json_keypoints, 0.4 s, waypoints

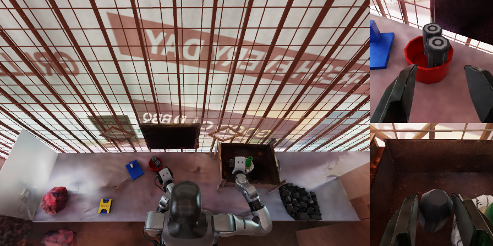R 335 -246 168, 91 -1 -42, -1 -100 -1, 33. L 292 164 85, 81 48 -34, 51 -86 -1, 49. Camera -89 0 1191, 54 3 -84, 4 -100 -2
{"right": {"points": [226.1, -245.5, 219.2, 335.0, -219.7, 168.5, 334.5, -272.5, 168.0]}, "left": {"points": [194.9, 107.0, 126.3, 309.4, 134.6, 84.4, 274.3, 194.4, 85.4]}}

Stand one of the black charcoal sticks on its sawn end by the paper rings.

{"right": {"points": [224.9, -247.6, 209.2, 333.6, -237.7, 158.3, 333.5, -257.7, 158.2]}, "left": {"points": [195.0, 107.0, 126.3, 309.6, 134.2, 84.5, 274.1, 194.8, 85.5]}}
